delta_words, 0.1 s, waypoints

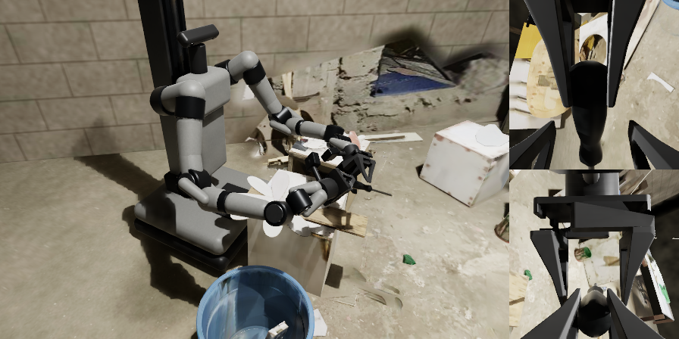R 272 527 711, 77 19 61, 44 -85 -28, 21. L 311 545 718, 5 32 -95, -42 87 27, 59. Base. Camera 1064, 0 56 83, 100 0 0

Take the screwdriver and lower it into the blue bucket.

R down 1 tipaway 0 close 21 L right 0 cw 1 open 1 B500500500
